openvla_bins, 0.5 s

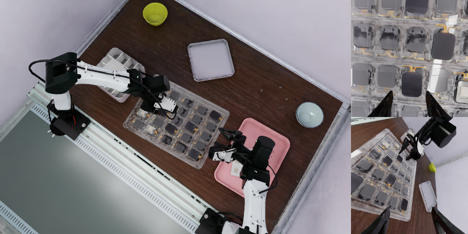R 163 74 1042, -63 -51 59, 17 -83 -54, 64. L -65 -38 1196, 34 39 86, -43 87 -23, 49. Camera 1175, 0 -28 -96

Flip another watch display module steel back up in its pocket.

128 128 128 128 128 128 173 127 134 135 128 125 134 135
